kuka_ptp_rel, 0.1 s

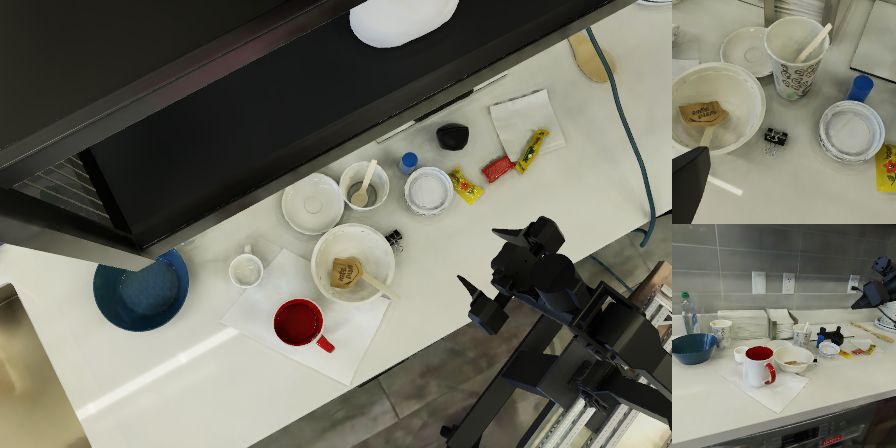R joints 0 74 88 -56 0 -1, 349 -1 272, 75 1 -66, 1 -100 1, 86. Camera 466 217 1358, 8 -11 -99, -78 -62 0

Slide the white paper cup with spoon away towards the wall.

PTP_REL {A1 -0.09, A2 0.39, A3 -0.12, A4 0.57, A5 -0.05, A6 -0.07}
